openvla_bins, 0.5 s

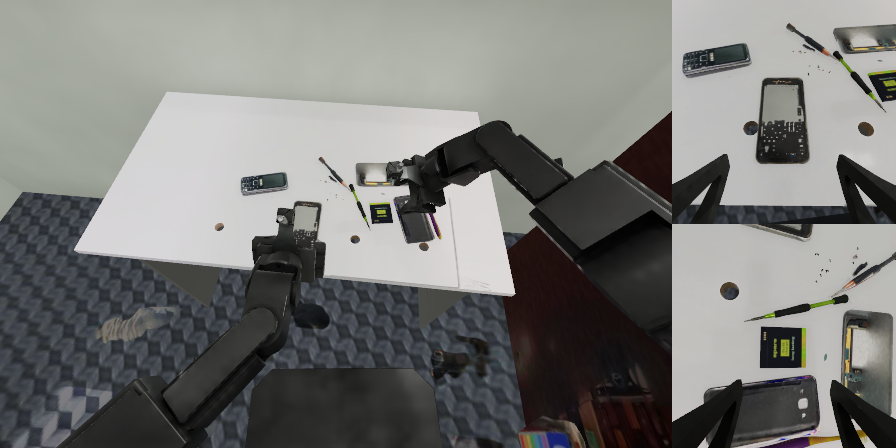R 145 -60 668, -48 33 82, -6 -94 34, 68. L -82 38 606, 7 -37 93, 100 9 -4, 85. Base. Camera 632, 0 -50 -87

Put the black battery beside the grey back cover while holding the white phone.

done
